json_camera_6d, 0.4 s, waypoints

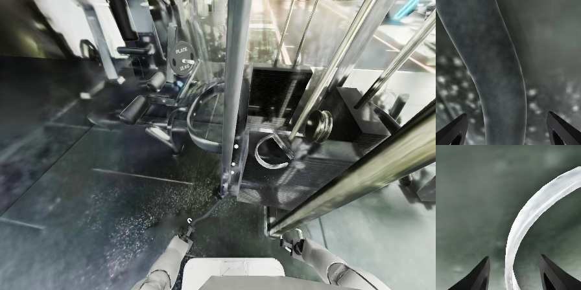R 489 691 965, 1 63 77, 36 -72 59, 45. L -217 663 999, -4 56 83, 88 41 -23, 72. Base. Camera 1214, -2 -63 -78
{"right": {"position": [0.489, 0.691, 0.965], "rotation": [-0.932, -0.273, 0.240, 0.363, -0.724, 0.587], "gripper": 0.045}, "left": {"position": [-0.217, 0.663, 0.999], "rotation": [0.467, -0.721, 0.512, 0.884, 0.405, -0.235], "gripper": 0.072}, "base": [0.000, 0.000, 0.000]}

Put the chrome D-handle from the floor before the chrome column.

{"right": {"position": [0.487, 0.687, 0.968], "rotation": [-0.933, -0.274, 0.234, 0.360, -0.729, 0.583], "gripper": 0.046}, "left": {"position": [-0.217, 0.664, 0.999], "rotation": [0.468, -0.720, 0.513, 0.883, 0.406, -0.236], "gripper": 0.072}, "base": [0.000, 0.000, 0.000]}
